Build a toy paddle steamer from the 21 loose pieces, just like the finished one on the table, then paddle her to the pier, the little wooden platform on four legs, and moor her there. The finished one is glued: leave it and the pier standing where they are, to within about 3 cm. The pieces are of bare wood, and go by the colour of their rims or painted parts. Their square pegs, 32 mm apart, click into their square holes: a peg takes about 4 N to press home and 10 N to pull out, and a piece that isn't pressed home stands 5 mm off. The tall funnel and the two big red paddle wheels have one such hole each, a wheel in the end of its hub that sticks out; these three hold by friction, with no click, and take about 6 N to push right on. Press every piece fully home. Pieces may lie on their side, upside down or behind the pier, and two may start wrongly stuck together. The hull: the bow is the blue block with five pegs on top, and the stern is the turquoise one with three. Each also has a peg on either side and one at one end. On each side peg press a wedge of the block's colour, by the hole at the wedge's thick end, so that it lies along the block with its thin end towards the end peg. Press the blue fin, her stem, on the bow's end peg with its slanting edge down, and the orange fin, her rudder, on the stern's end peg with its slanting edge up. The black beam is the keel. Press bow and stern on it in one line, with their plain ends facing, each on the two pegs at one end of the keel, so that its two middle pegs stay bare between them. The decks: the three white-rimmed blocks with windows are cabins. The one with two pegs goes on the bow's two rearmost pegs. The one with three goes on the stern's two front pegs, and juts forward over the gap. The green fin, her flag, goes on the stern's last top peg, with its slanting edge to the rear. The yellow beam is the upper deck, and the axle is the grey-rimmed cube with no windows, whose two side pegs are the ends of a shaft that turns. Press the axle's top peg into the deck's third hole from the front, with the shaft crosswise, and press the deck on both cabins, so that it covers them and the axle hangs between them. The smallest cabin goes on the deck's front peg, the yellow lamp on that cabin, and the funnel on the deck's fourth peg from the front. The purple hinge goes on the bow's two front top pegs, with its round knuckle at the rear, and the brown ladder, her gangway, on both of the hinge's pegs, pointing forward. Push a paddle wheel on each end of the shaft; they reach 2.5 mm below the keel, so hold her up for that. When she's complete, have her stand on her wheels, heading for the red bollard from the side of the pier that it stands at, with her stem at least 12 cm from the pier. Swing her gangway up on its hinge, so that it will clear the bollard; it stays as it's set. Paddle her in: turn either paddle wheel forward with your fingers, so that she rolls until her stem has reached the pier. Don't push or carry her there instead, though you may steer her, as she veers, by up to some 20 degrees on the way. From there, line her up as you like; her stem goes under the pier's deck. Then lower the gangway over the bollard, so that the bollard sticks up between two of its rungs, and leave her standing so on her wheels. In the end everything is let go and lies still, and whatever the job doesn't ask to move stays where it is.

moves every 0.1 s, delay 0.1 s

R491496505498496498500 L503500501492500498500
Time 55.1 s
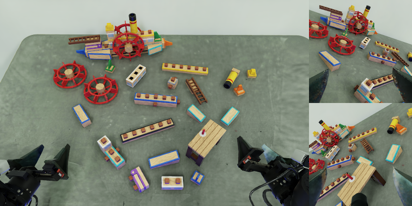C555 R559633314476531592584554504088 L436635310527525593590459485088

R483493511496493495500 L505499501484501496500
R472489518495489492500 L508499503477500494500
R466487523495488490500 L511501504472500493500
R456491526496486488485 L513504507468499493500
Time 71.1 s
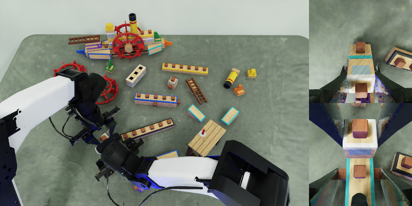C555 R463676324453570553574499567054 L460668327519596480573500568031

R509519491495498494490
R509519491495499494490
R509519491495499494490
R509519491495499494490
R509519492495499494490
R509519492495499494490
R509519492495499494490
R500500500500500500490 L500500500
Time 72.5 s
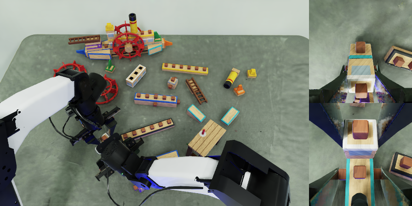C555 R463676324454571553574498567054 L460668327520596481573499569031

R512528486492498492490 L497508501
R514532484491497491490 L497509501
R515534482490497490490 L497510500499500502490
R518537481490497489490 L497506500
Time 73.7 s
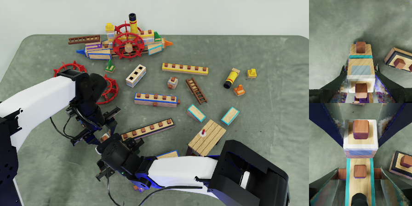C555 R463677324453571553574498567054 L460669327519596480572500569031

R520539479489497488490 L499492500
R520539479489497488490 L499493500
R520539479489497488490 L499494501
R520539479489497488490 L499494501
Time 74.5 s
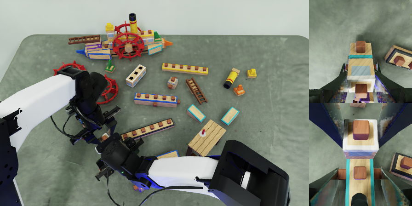C555 R463676324453570554574499567054 L460667327518596479572501569031

R522541478488497487490
R522542478488497487490
R522542478488497486490
R522542478488497486490
R523542478488497486490
R500500500500500500490 L500500500
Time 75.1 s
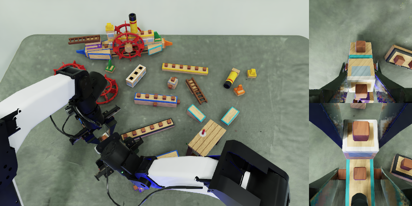C555 R462676325452570554574499567054 L460667327518596479572501569031

hold
R502506498
R503511495497499498490 L501505498
R504512495497499497490 L501505498
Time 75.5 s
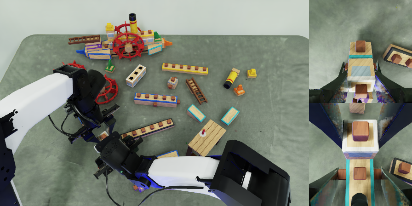C555 R462674325452568555574498567054 L460665328519596481572499569031

R503511495497499497490 L501505498
R504516491495498497490 L501504499
R505520487493497496490 L500503499
R504518487493497497521 L500502499
R504516489493498497521
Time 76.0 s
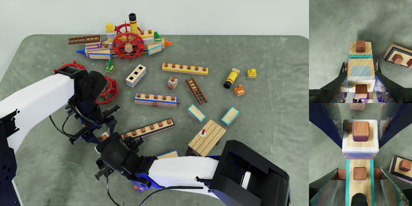C555 R463676324452570554574498568056 L460666327520596480572500570031

R504515490494498497518 L498500501
R500500500500500500500 L487507503501501507490
L487507503501501507490
L488507503501501507490
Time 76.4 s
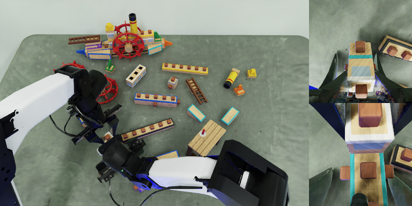C555 R465679323455572552574498567073 L463665327524595479571497570031

L491505503501501505490
L494503501501501503490
L497501501
hold
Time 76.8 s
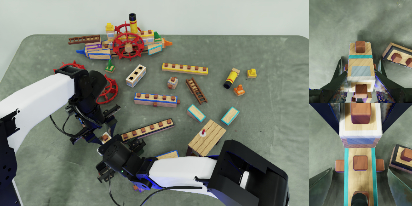C555 R465679323455572552574498567073 L460666327520596480572500570031

hold
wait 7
R505488494
R510475489500499501500
R514465492499497507495
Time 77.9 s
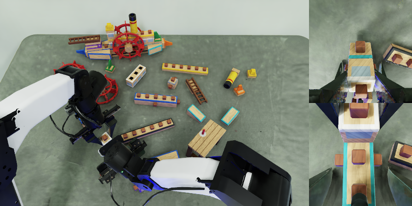C555 R469678320457576549573497568074 L460666327519596480572500569031

R510454502500495516495
R507446519502491527480
R505442530505488534482
R510436536511486537490
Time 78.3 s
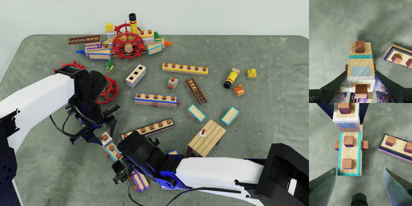C555 R476669321437568538564517575054 L461666328520596481572499570031

R517428539518487537500 L498501497
R528428528523485533500 L496488502499501500490
R539432516526485529500 L494475508500502498490
R547440502529485523500 L499473510503510493490
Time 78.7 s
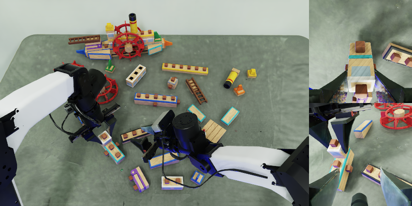C555 R488653331412534534543525586053 L459661330520596481573498569031

R550446491531486518500 L504478506504518490490
R543454484531487513500 L515486502507527484490
R535461481529489510500 L521492500509532480490
R515470487523493507500 L524495500513535478490
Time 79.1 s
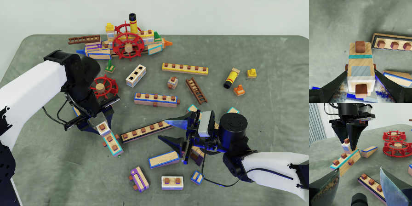C555 R505642326404511525526507596053 L462656331530594481588481545031

R498476495517496504500 L526493502516536476490
R494481500512499503500 L526492502519536476490
R498484502508500503500 L527491502520536476490
R500485504507501503500 L526489501522536477490
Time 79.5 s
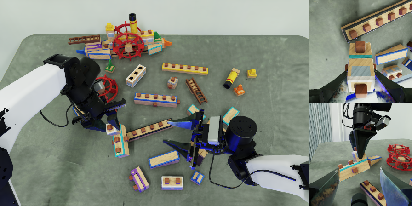C555 R505640324403506522522499598053 L470654330546587482588453498031

R501485504507501502500 L525488501523535476490
R501485503507501502500 L524486501524534476490
R501485503506501502500 L524486501525533476490
R500488502505501502500 L523484500527532476490
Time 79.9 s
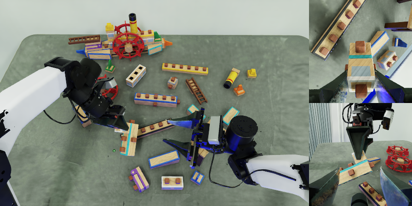C555 R505638325403505522522496598053 L477650330560578483563440451031

R500493502503501501500 L523483498528531475490
R501496502 L522481498530529475490
R500498501 L521481498531529475490
L519480498532527475490
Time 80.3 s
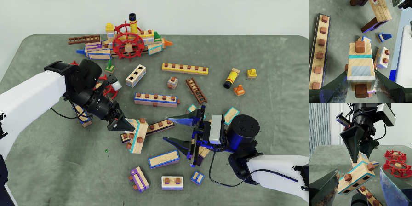C555 R505636325403503522522493597053 L483646330573566484524453415031

L518479497532526475490
L516479496530523476490
L515480496529521478490
L512482496524517481490
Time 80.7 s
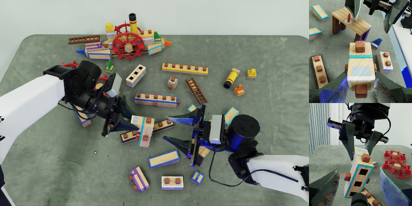C555 R505636325403503523523493597053 L487642329583553483489486402031

L510484497520514483490
L507488497512509489490
L505491498505504493490
L504493499501502495490
